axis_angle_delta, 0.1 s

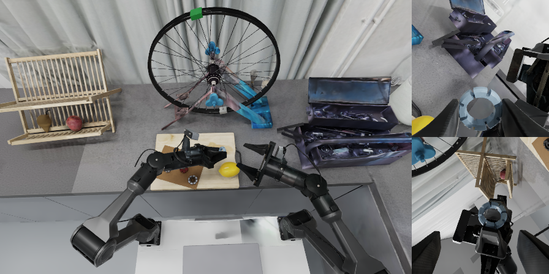R 177 -79 261, 52 85 -8, -54 25 -81, 72. L 200 -3 244, 26 -93 -27, -68 -38 63, 36. Camera -125 47 904, 51 0 -86, -3 -100 -2

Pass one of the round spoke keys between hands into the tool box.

right position: 0.0 1.2 0.1; rotation: 0.47 0.64 0.61 6.3; gripper: 7.3
left position: 0.0 -0.2 1.1; rotation: -0.97 -0.04 -0.25 2.1; gripper: 0.0
